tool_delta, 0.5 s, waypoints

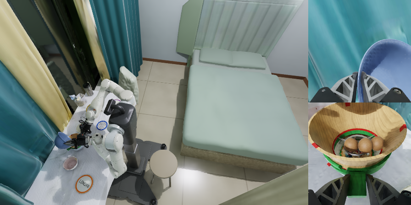R -695 1442 746, -46 70 -55, -77 0 64, 24. L -730 1257 581, -97 -16 -18, -22 33 92, 3. Camera 1519, 0 78 63, 100 0 0

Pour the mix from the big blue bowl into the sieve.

R500500500500500500476 L494476482457500498497
